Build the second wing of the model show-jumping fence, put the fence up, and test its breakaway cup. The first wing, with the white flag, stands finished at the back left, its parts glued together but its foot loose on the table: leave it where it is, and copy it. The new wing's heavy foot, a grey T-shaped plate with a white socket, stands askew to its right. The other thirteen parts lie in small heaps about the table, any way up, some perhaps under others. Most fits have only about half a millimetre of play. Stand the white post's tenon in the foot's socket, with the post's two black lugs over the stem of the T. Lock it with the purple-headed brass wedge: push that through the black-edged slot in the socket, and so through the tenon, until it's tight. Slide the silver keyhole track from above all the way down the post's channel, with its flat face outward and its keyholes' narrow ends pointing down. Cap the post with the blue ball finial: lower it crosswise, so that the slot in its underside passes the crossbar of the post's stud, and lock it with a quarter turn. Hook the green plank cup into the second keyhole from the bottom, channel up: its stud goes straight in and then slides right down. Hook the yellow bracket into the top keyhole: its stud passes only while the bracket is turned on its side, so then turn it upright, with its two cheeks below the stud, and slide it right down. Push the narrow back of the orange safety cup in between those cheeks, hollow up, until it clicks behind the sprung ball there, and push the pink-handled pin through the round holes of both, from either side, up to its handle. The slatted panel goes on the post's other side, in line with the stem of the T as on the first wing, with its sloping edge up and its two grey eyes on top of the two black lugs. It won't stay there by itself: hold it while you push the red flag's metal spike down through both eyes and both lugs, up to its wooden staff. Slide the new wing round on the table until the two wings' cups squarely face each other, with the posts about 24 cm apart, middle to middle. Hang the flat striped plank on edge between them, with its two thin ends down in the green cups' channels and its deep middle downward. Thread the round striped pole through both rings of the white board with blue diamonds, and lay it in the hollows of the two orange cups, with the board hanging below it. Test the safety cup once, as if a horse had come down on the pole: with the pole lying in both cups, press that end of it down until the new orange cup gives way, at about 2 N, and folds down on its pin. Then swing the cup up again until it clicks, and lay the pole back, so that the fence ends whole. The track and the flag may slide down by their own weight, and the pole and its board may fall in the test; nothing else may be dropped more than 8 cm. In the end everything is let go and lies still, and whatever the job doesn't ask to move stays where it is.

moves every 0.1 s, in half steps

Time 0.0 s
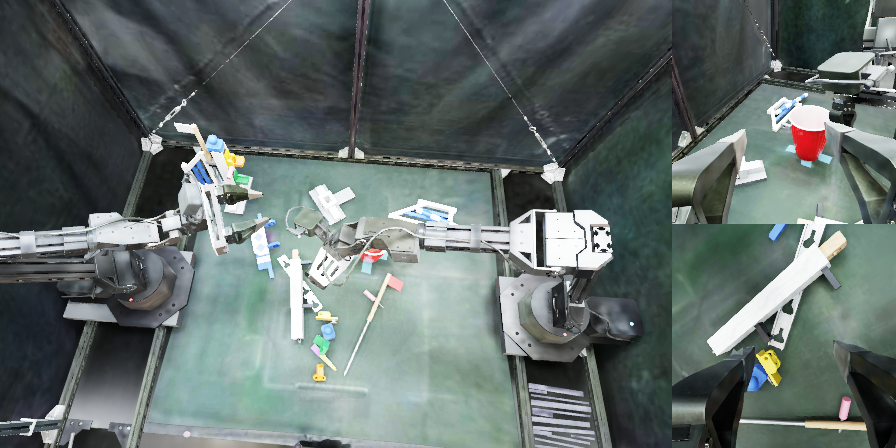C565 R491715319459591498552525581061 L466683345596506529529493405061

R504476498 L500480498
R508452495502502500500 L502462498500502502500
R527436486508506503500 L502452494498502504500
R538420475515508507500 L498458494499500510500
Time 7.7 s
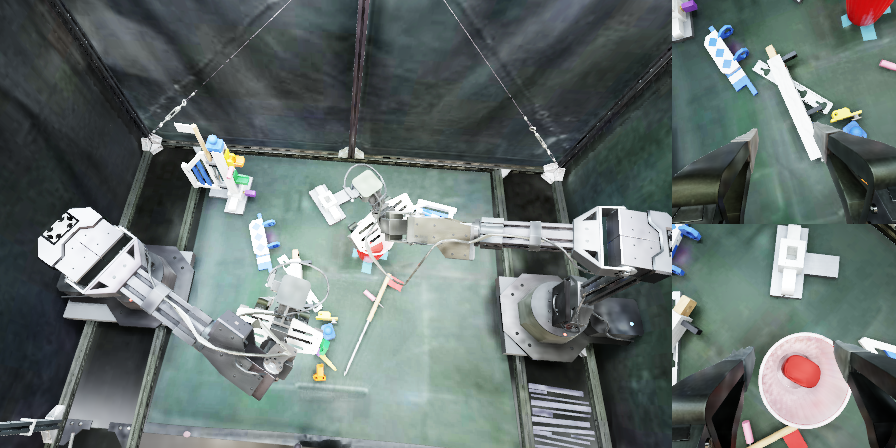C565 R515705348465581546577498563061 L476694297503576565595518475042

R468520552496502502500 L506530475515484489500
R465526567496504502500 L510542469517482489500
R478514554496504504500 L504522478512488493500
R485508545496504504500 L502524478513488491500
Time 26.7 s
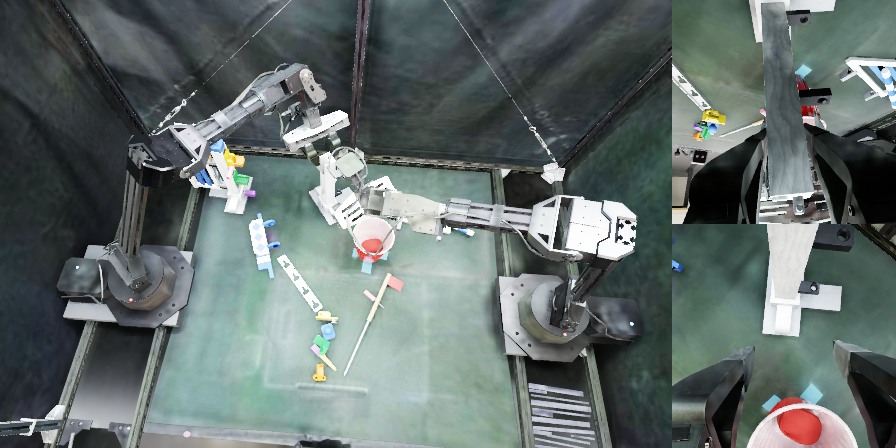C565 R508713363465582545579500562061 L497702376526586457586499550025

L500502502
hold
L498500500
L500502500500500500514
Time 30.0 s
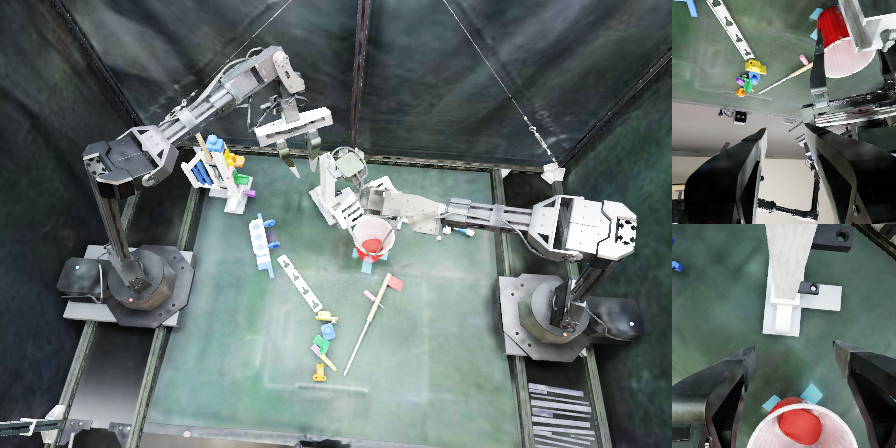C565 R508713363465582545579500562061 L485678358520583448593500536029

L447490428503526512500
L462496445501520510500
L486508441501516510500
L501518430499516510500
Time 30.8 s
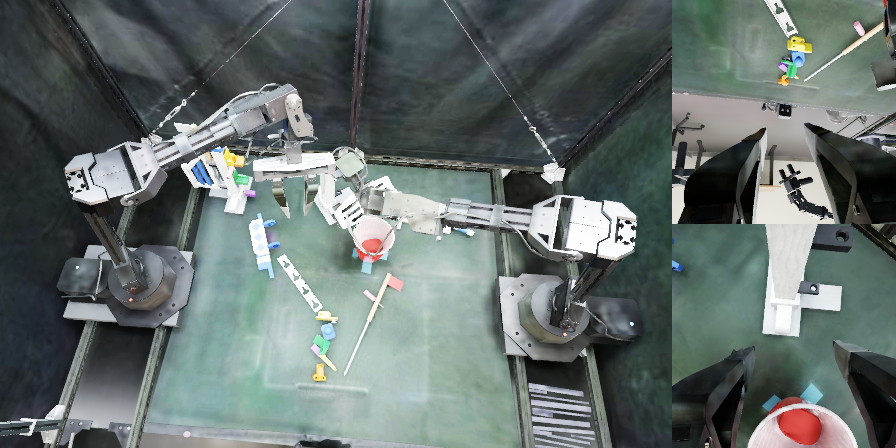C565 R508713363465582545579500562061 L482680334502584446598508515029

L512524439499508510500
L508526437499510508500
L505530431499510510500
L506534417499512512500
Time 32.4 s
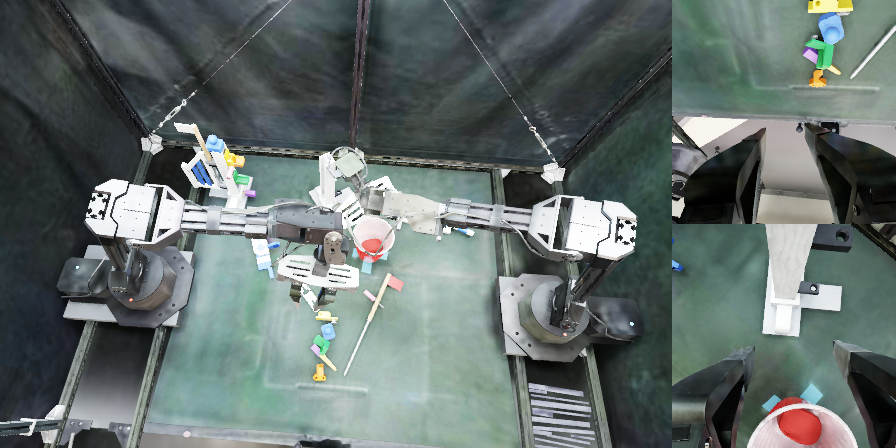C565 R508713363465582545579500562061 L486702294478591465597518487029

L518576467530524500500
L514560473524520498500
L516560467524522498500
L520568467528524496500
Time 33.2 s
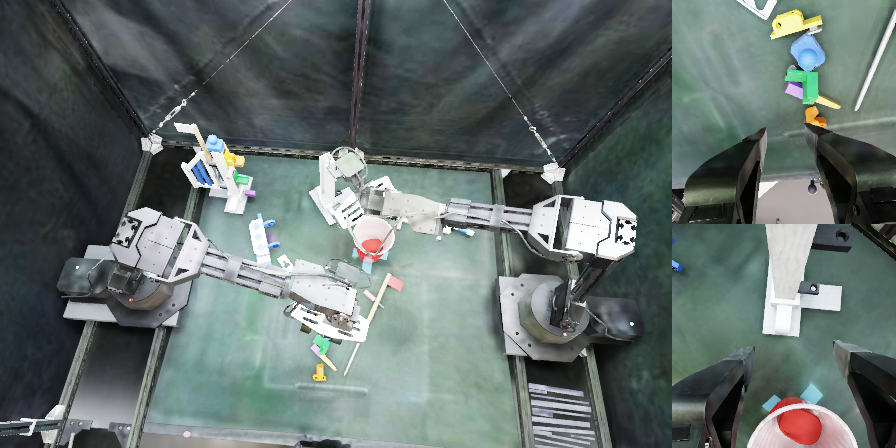C565 R508713363465582545579500562061 L491720285480598497593518468029

L510540467518520495500
L510538473518518495500
L510536477518518495500
L508532475514516495500
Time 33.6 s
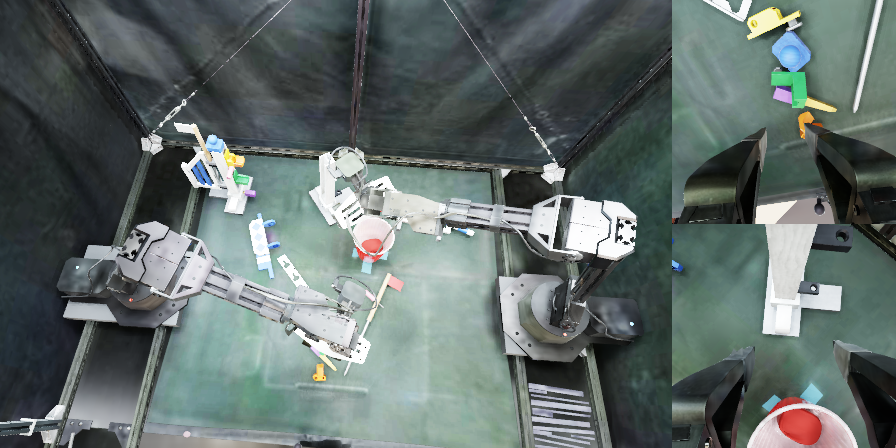C565 R508713363465582545579500562061 L493725280484598507590517460029

L505524482510512497500
L503520486510510497500
L505518488510510497500
L503520486510510499500
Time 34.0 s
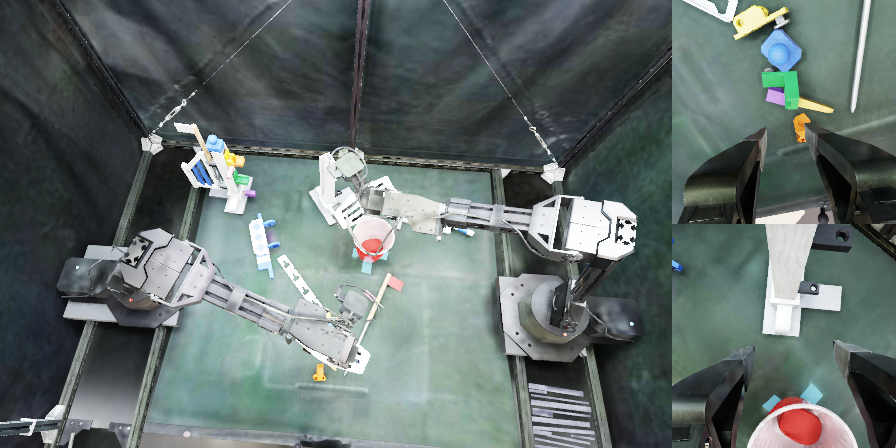C565 R508713363465582545579500562061 L494727278487598512588517456029

L503520486510510497500
L503520486508510497500
L503516488508508497500
L499514492506506500500
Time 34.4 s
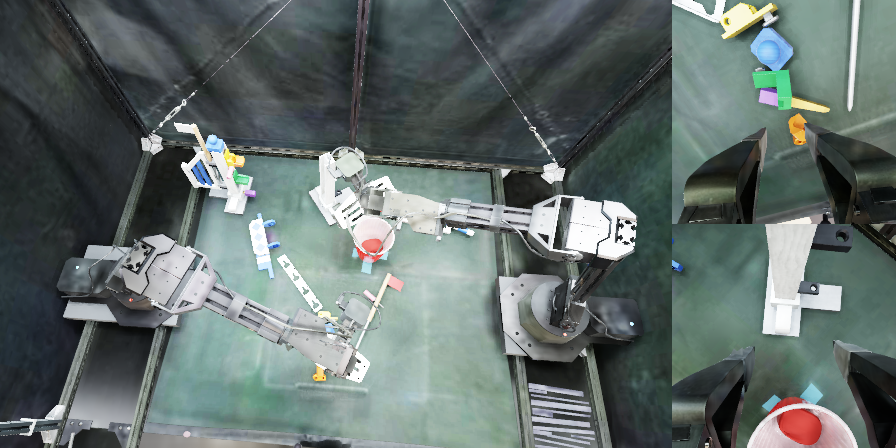C565 R508713363465582545579500562061 L495729277489598515587517453029

L500510494504504502500
L500508496
L500508498
L500508496
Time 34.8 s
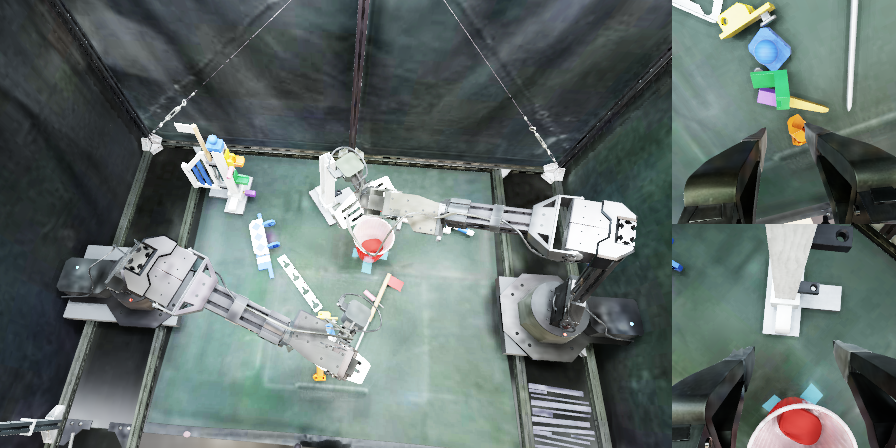C565 R508713363465582545579500562061 L495730276489598516586518452029

L498506496
hold
hold
hold
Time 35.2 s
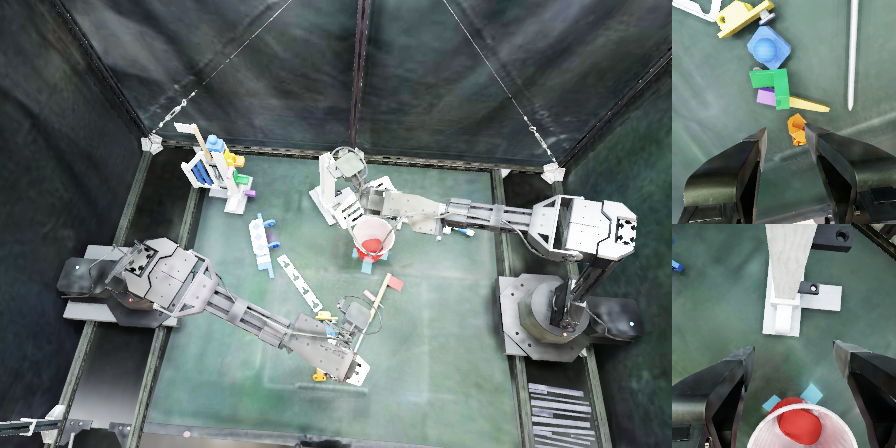C565 R508713363465582545579500562061 L495730276488598517586518452029

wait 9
L498516504
L497532508
L493552513
L489564517
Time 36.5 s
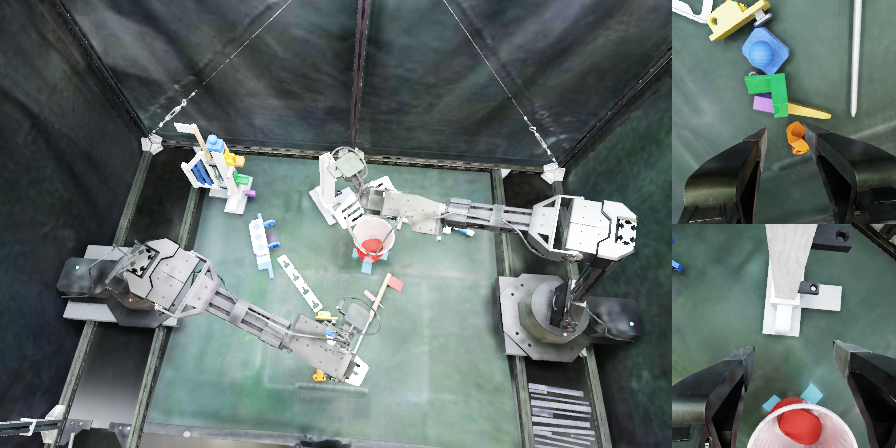C565 R508713363465582545579500562061 L494735276490598517585517451029

L493554513
L495542514
L495526512
L495516512
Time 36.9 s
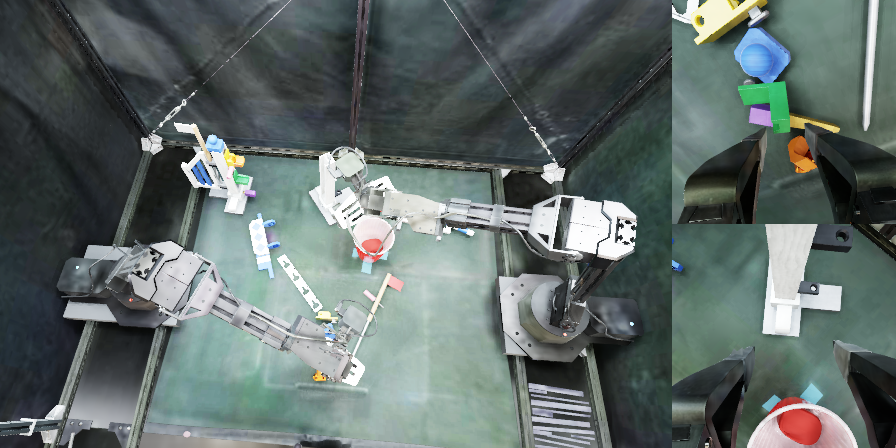C565 R508713363465582545579500562061 L493741277490598517585517450029

L497510512
L499510510
L497510510
L499506512
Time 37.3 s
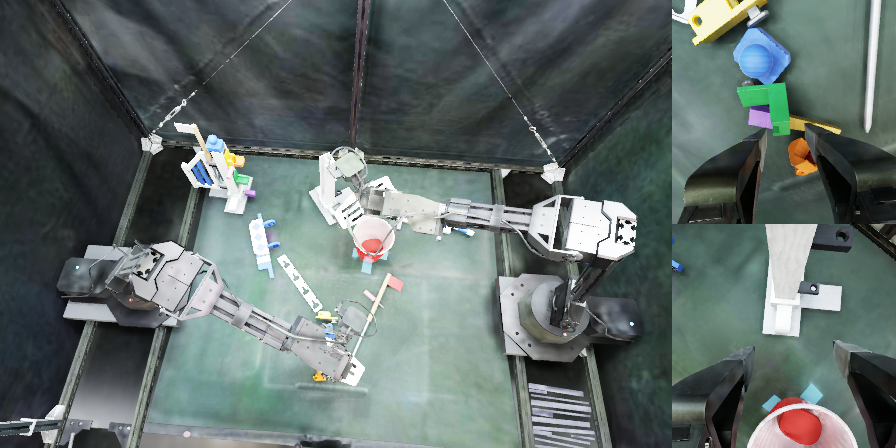C565 R508713363465582545579500562061 L493742277490598517585517450029

L497506510
L497506512
L497506512
L499504510502496500493
L499502508502498500493
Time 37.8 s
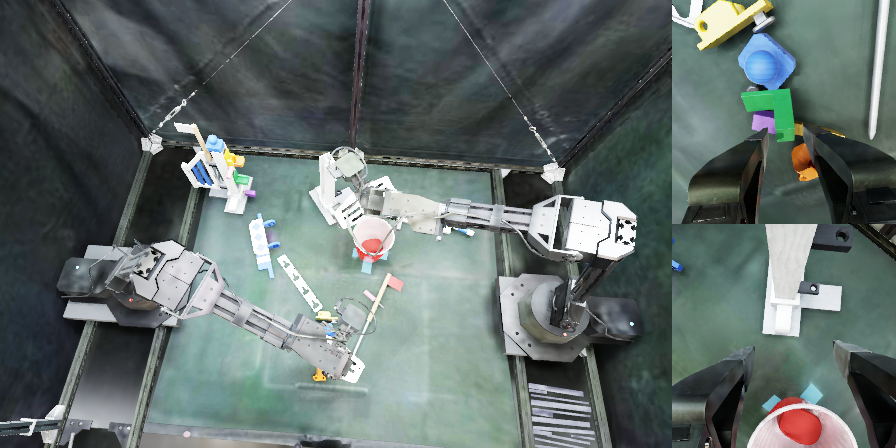C565 R508713363465582545579500562061 L493743278489598517586518451024

hold
hold
hold
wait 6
L500500496498500500477
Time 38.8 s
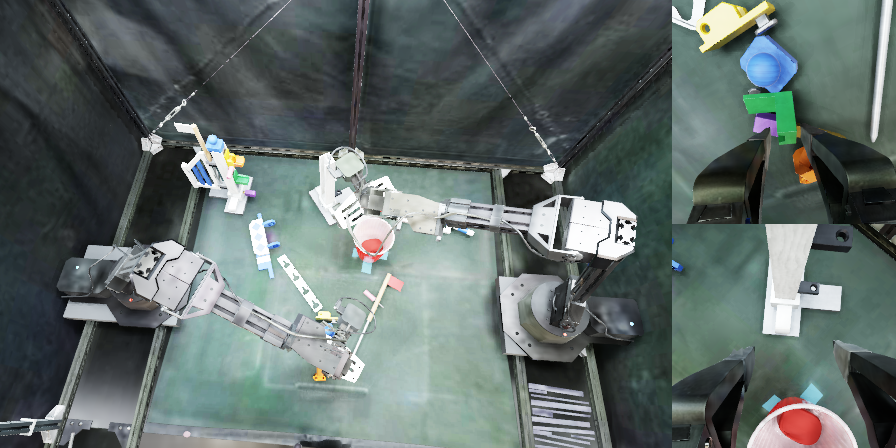C565 R508713363465582545579500562061 L493743279489598518586518452017

L500498498500500500477
L500498498500500500488
L502498500500500500488
L500498498500500500488
L500492498
L502486498
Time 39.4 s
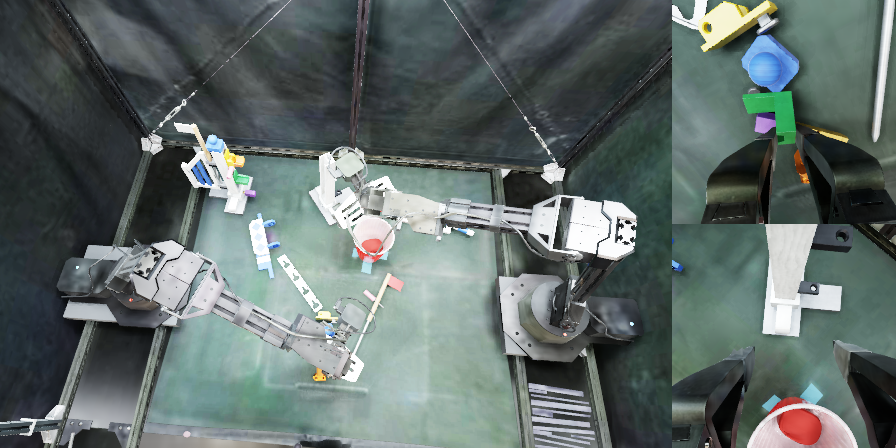C565 R508713363465582545579500562061 L493743279488598518585519452012

L502470496
L504454494
L507442491
L509436491496502494490
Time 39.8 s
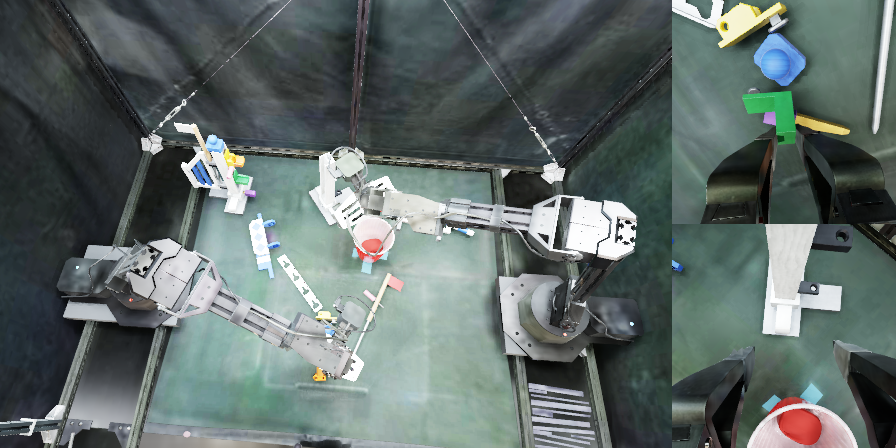C565 R508713363465582545579500562061 L492738279487597519585521452012

L509452491496502494490
L509468491
L508480493
L508484493
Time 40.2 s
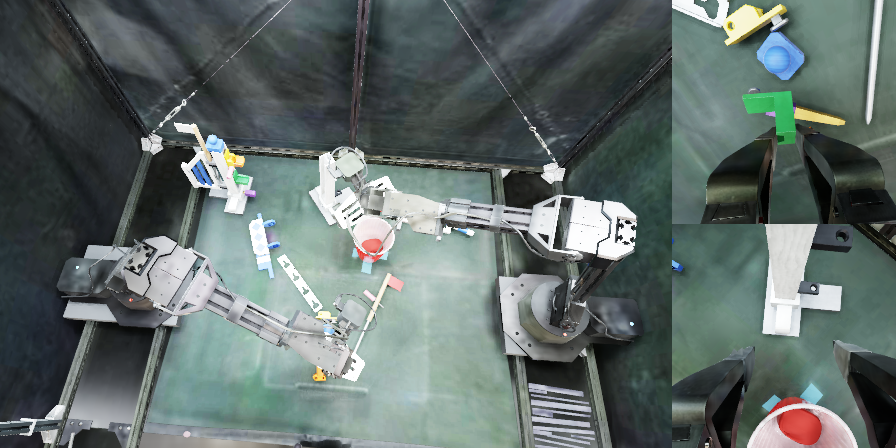C565 R508713363465582545579500562061 L492735279488598518586520452012

L508484493
L504488496
L504492496
L502498496
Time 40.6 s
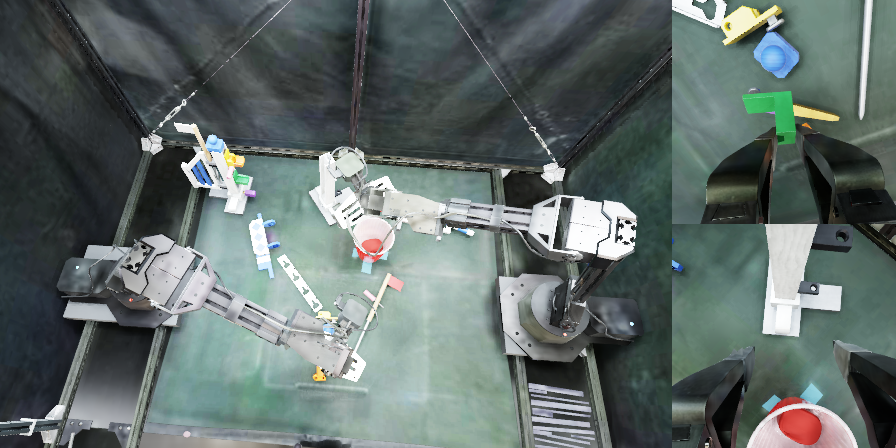C565 R508713363465582545579500562061 L493733278489598517586518452012

hold
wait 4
L498474500500500502490
L496446504
L471448518497508514490
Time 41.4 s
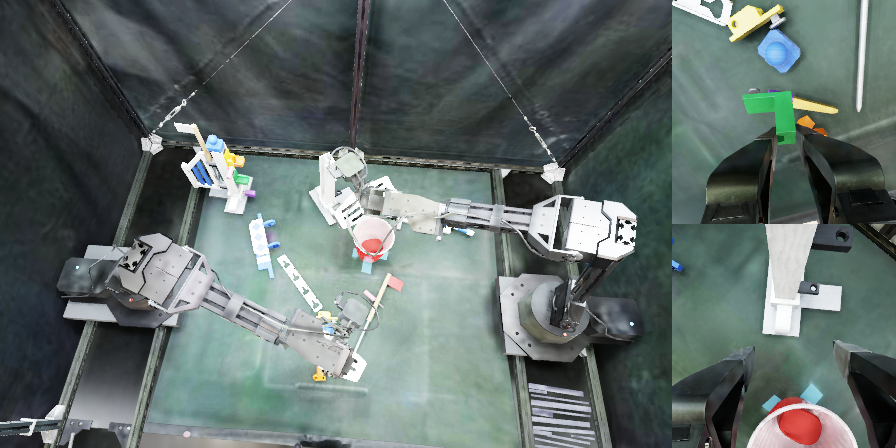C565 R508713363465582545579500562061 L492728278488598517584519450013

L446466532494516525490
L450486532494512523490
L443504542494508527490
L433512545490510531490
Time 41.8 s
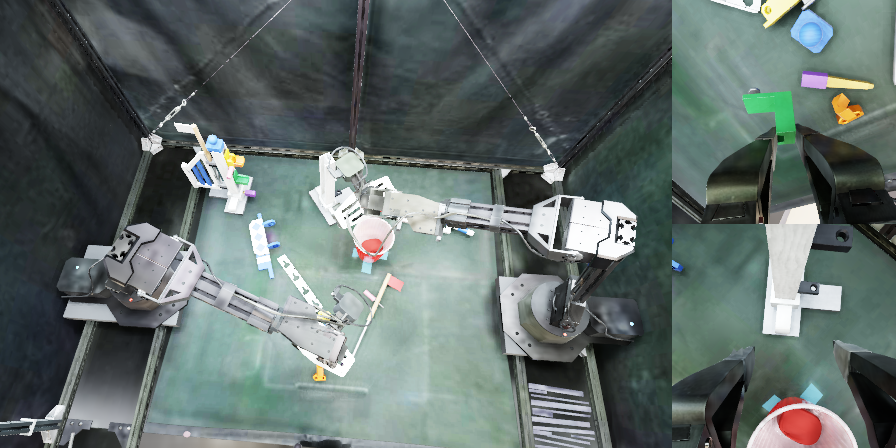C565 R508713363465582545579500562061 L484724281477596514576527440013

L442514536492508525490
L438514534490508525490
L428516535488512529490
L438514530490510525490
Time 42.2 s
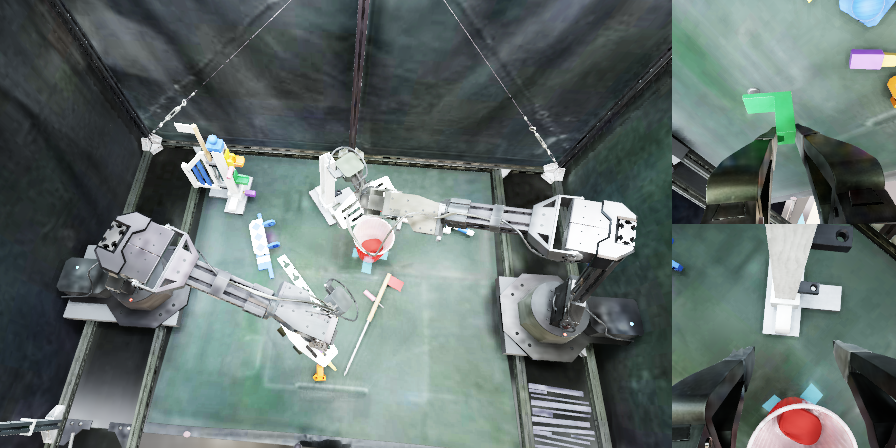C565 R508713363465582545579500562061 L474725286464593509566532432013

L434514531488508525490
L424516531484510529490
L434516527488506525490
L434522527486504525490
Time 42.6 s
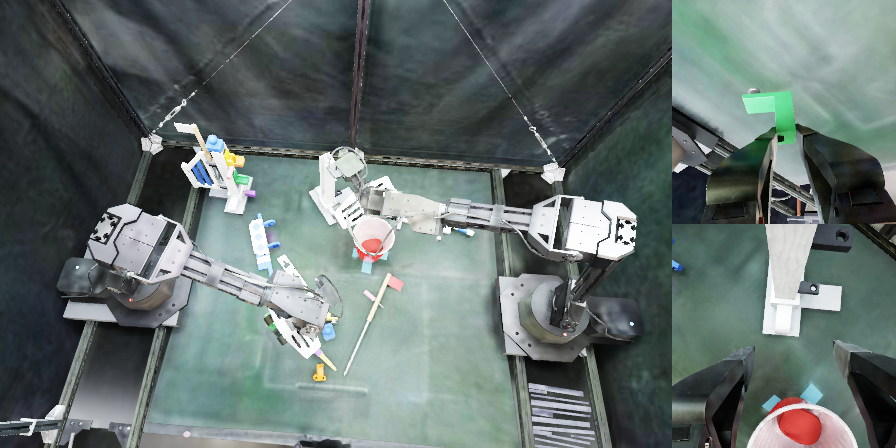C565 R508713363465582545579500562061 L463726290453588504556533424013

L427528523482506527490
L435528521484504525490
L455538517491500517490
L471546512497498510490
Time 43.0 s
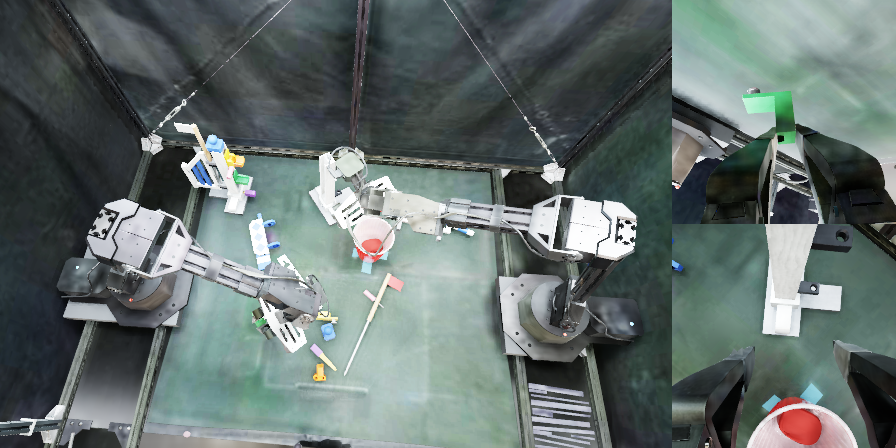C565 R508713363465582545579500562061 L455730292445584499550532419013

L478550508499498508490
L481546509499498510490
L482544507501498510490
L485540509501496510490
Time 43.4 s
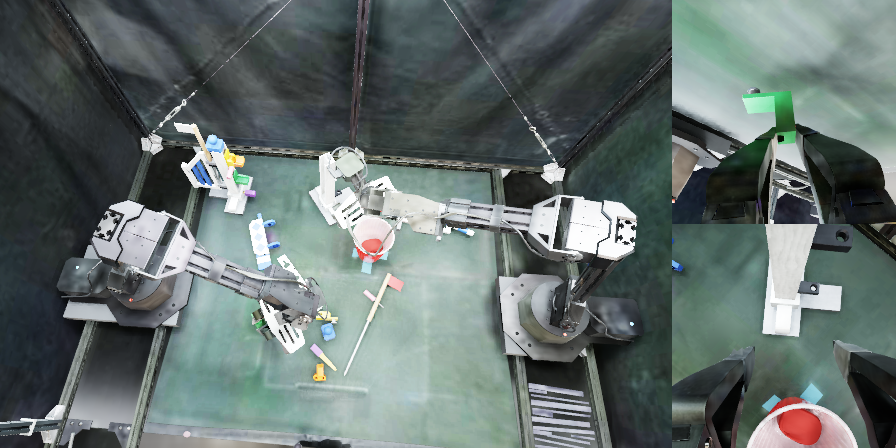C565 R508713363465582545579500562061 L455735292445584498549530418013

L485538509503496510490
L483534509503496510490
L483534509501496510490
L483534509501496510490
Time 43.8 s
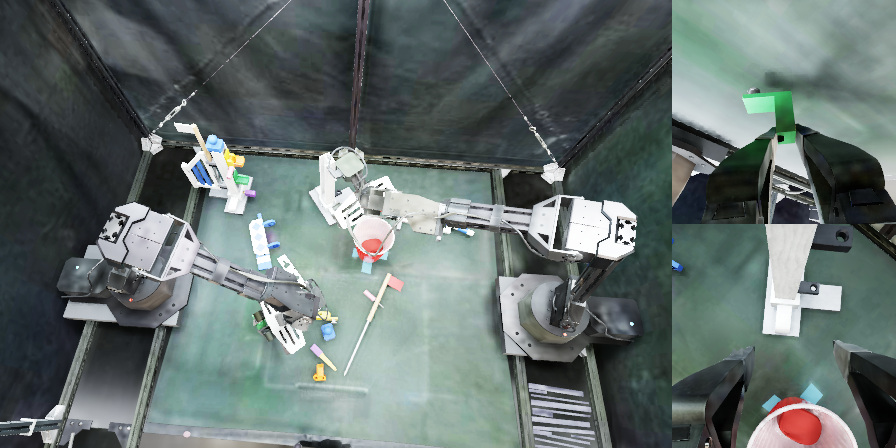C565 R508713363465582545579500562061 L455738292445584498549530418013

L485530509503496510490
L485526509503496510490
R498496498 L485524509503496508490
L485520509503496508490
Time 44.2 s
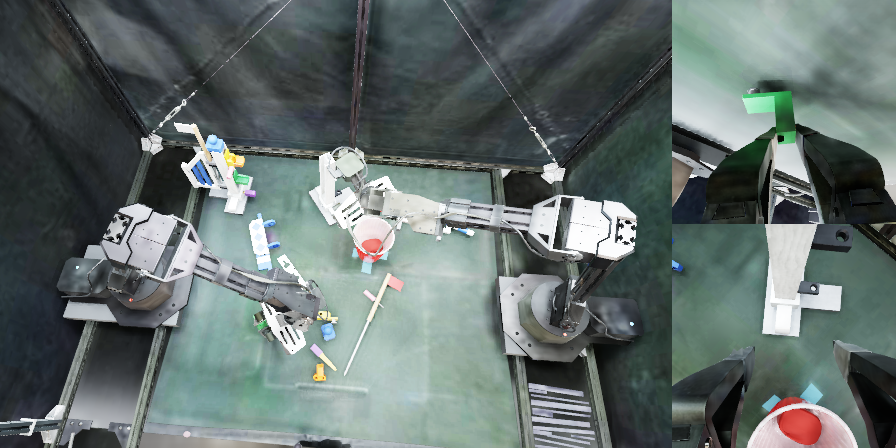C565 R508713363465582545579500562061 L455740292445584498549530418013

L483518511503496510490
L483518511503498510490
L483518509503498510490
L488514507500498506490
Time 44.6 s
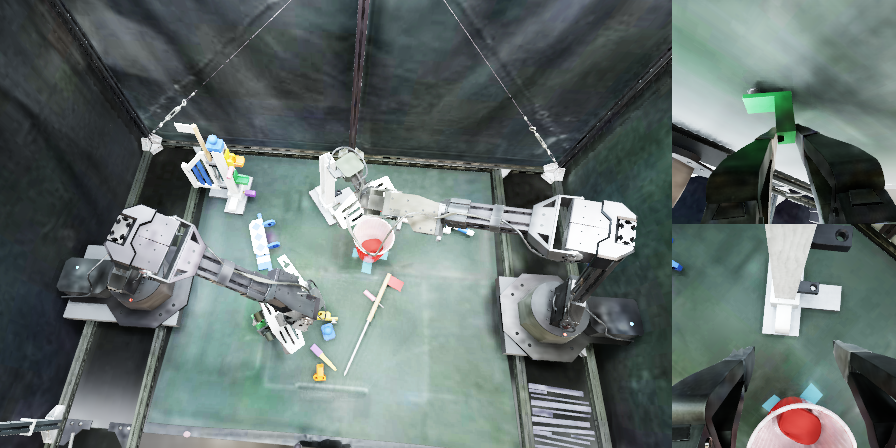C565 R508713363465582545579500562061 L453741293443582498549532419013

L492508505
L496504504
hold
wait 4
R509486479 L498500500500500500514
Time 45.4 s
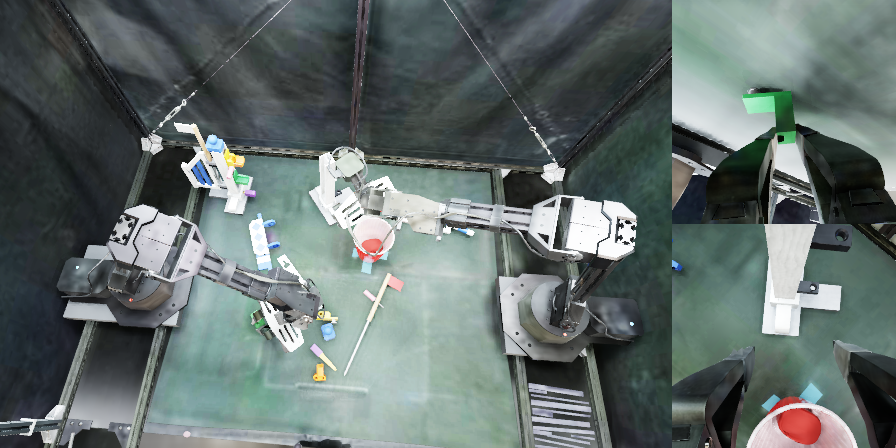C565 R508713363466583545579500561061 L453742293442582498549533419013

R515470457 L498500500500500500514
R517464433498498500460 L500496500500500500511
R514472417498496498460 L506492500
R514478413498496498470 L508492499
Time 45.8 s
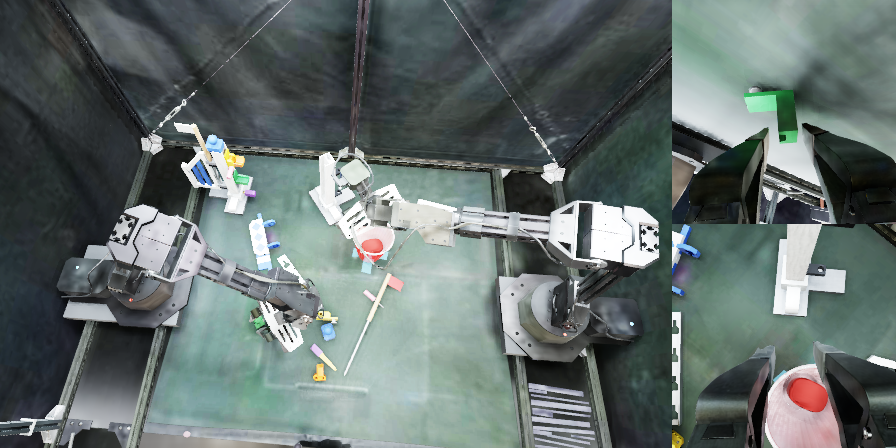C565 R510707352465583544579501562025 L452742293441581498549533419025

R512490441500498498489 L508492499
R512494441500498498500 L514488499
R513498433 L520484499
R512494417500496496500 L522478498
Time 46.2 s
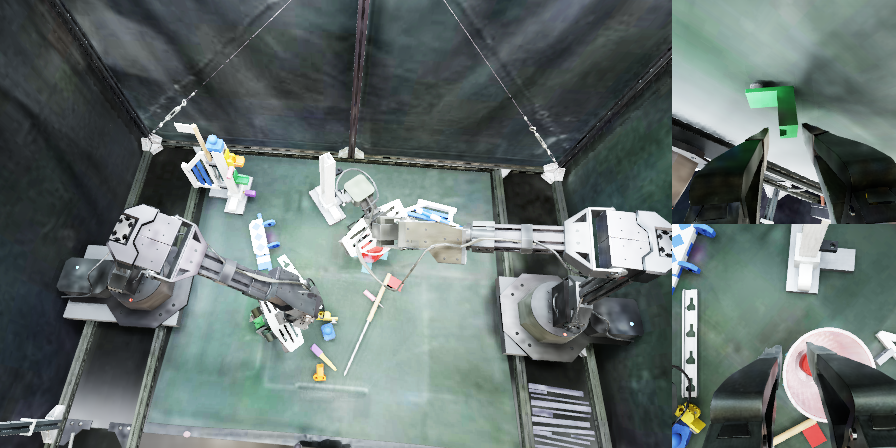C565 R512704341465583544579501562019 L453740293441581498548533419025

R507498435500494498500 L518484499
R512500439 L518484499
R516502437 L518482501
R516500419500496498500 L520478501
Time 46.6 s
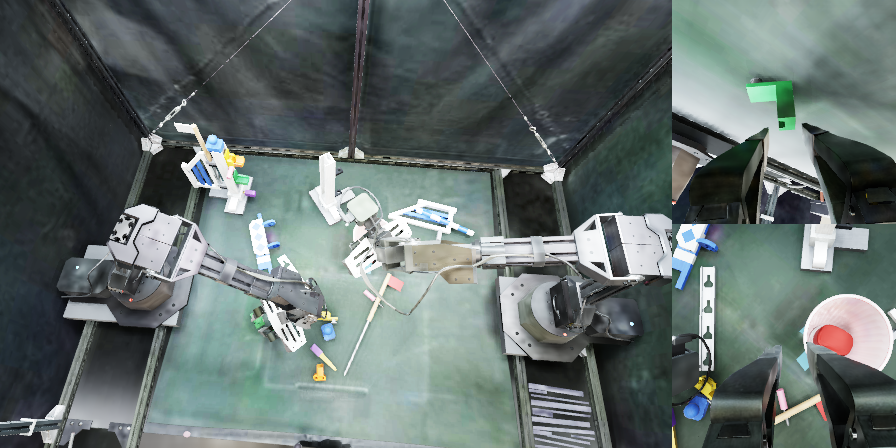C565 R513703330464583543578501563019 L454738293441580498548533419025

R511506435500494496500 L518482501
R510506437 L520482499
R513508435502498498500 L520480501
R514510417502496498500 L522476500
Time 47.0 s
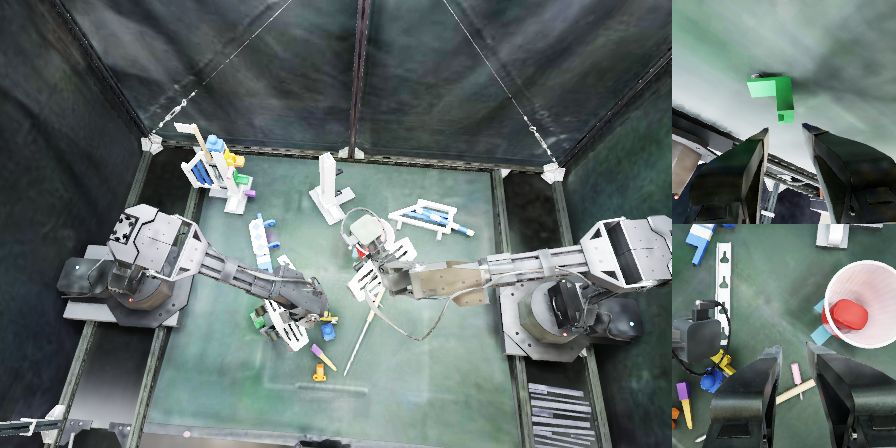C565 R514702318463583542577502564019 L456736293440580498548533419025

R509506435502494498500 L520480501
R508512439502494496500 L510470501
R505516435 L502458502
R506518419 L498444502
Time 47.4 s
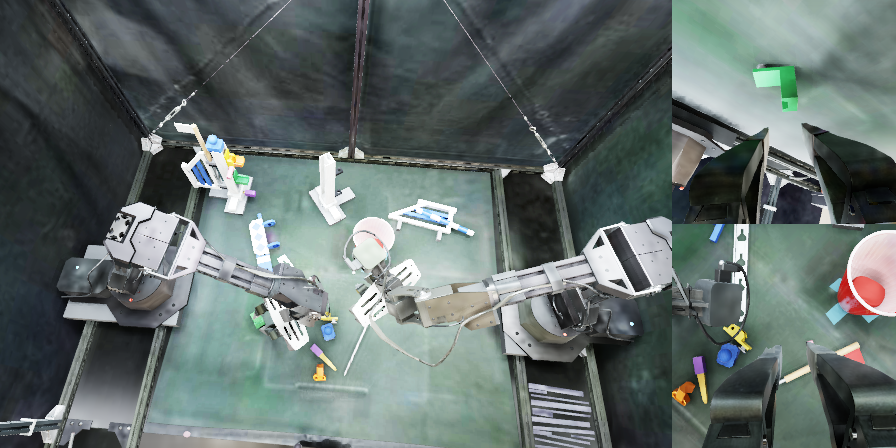C565 R515702307462583541576502565019 L456732293440580498548533419025

R504520438502496496500 L500454500
R500526438502494496500 L480460503502498496535
R493524434 L460462505502498496535
R492528418502496498500 L446456504502500496522
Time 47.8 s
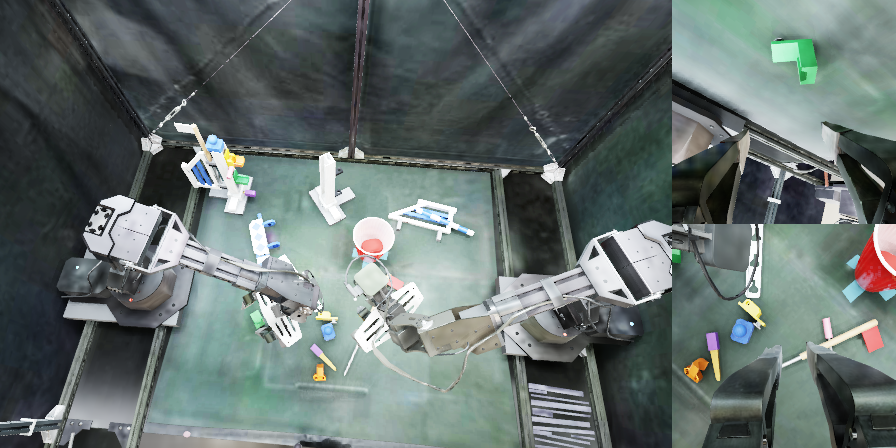C565 R515705296462583540575502566019 L451726294441581498548533419057

R494522438504494498500 L462468501
R494520438504494498500 L468476500
R491520432 L466482498
R490522415502494498500 L462480497
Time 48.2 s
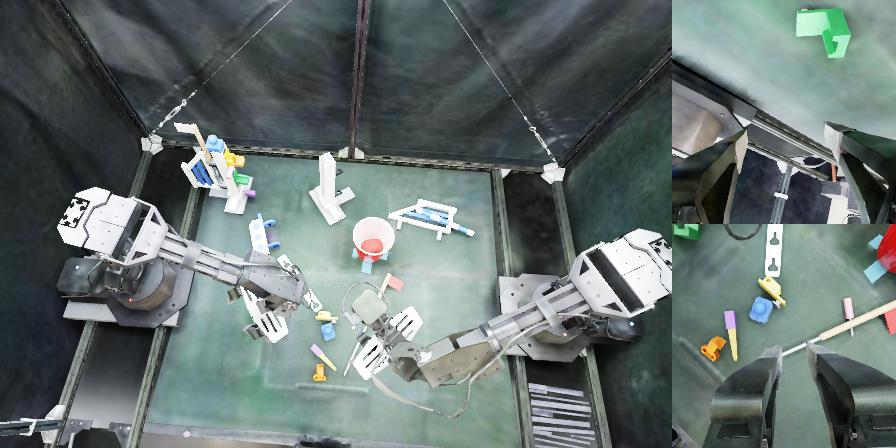C565 R514707285461583540573502568019 L445723296441581498549533419059

R493518436504494498500 L474484498
R490516439 L488490497
R485518433502496500500 L498494494
R484518417502494500500 L498496494
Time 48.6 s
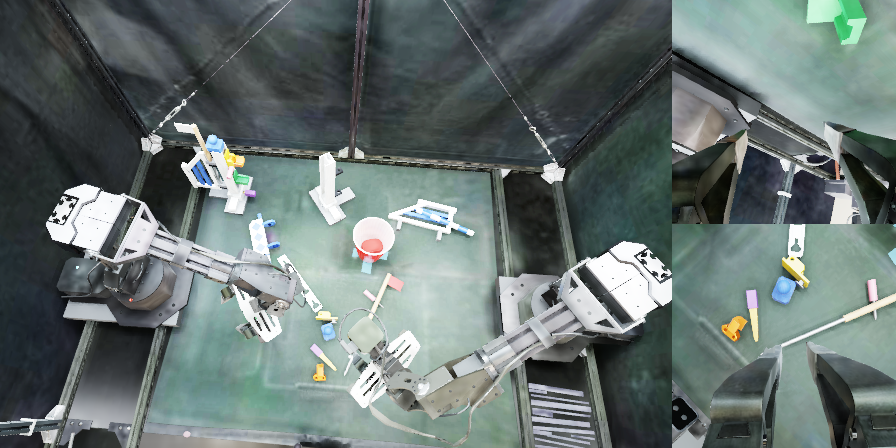C565 R512708274460583539572502569019 L442721296441581498549533419059

R489516435502494500500 L500496496
R482534451 L502498496
R475558460504496500500
R473568462
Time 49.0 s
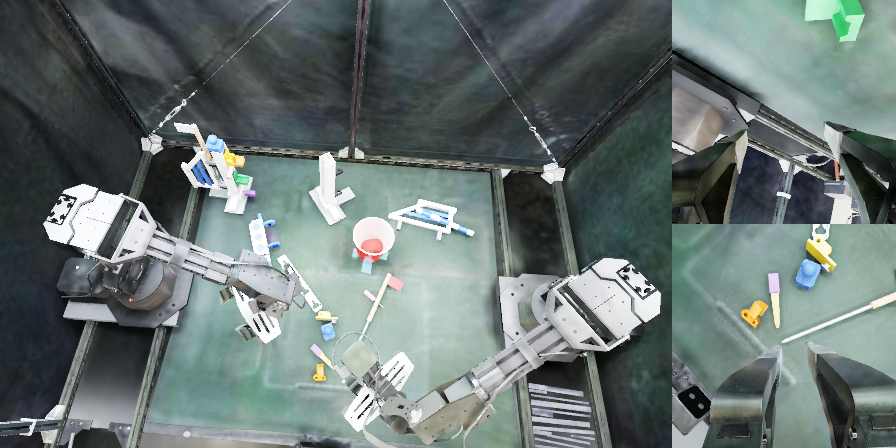C565 R509714266459583538571502571019 L442721295442581498549533419059

R474572476
R477572494
R480568505
R485562515
